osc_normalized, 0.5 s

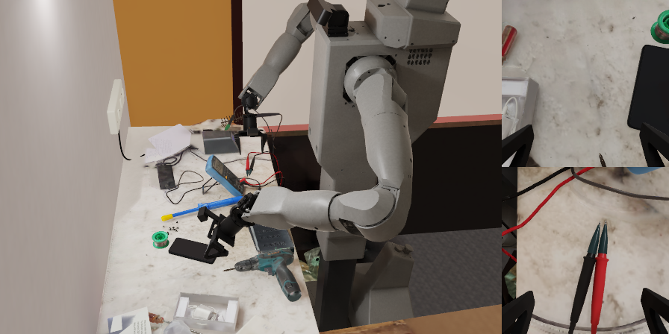R 315 -336 75, 0 46 -89, 100 0 0, 89. L 515 304 151, 63 -10 -77, -18 -98 -1, 89. Camera 525 1582 1316, -9 -82 -56, -99 11 0

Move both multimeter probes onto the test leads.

[-0.003, -0.005, 0.109, 0.000, 0.000, 0.000, -1.00, 0.000, 0.000, 0.000, 0.000, 0.000, 0.000, -1.00]
